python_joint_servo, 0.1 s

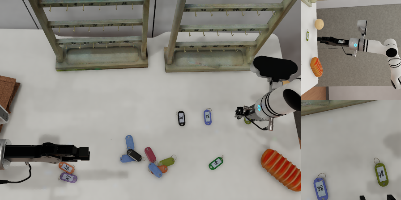R joints 46 74 -137 -72 72 65 44, 397 -313 88, 16 -3 -99, -18 -98 0, 36. L joints -12 -84 110 64 -144 -88 21, 255 107 308, 0 -99 -10, 0 -10 99, 36. Camera 151 3 866, 36 -5 -93, -2 -100 4
right.servo_j([0.795, 1.290, -2.392, -1.256, 1.255, 1.140, 0.764])
right.gripper.move(0.036)
left.servo_j([-0.217, -1.458, 1.918, 1.122, -2.519, -1.538, 0.364])
left.gripper.move(0.036)

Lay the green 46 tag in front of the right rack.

right.servo_j([0.772, 1.273, -2.400, -1.395, 1.217, 1.172, 0.932])
